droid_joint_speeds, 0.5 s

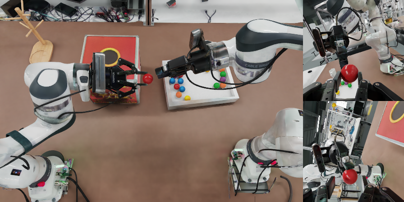R joints 71 -34 -20 -146 89 143 -37, 250 -43 487, -12 97 -23, 27 -19 -94, 52. L joints -16 -36 -34 -147 -115 128 132, 241 13 473, 1 -98 -20, -94 5 -33, 34. Camera -73 23 1027, 38 -5 -92, -9 -100 2

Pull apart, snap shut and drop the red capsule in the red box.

[0.13, 0.15, -0.24, -0.22, 1.08, -0.58, -1.25, 0.39, 0.00, 0.00, 0.00, 0.00, 0.00, 0.00, 0.00, 1.00]
